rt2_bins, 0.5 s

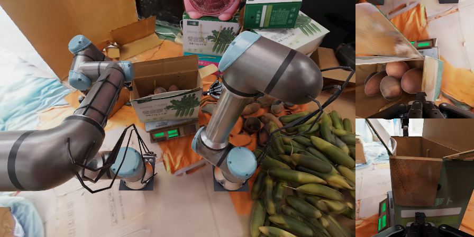R 415 -120 277, 2 90 -44, 100 -2 0, 0. L 378 267 379, 7 -38 -92, -17 91 -38, 0. Camera -198 5 1128, 47 3 -88, 1 -100 -2

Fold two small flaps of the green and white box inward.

0 127 131 128 128 128 128 255 128 128 128 128 128 128 255
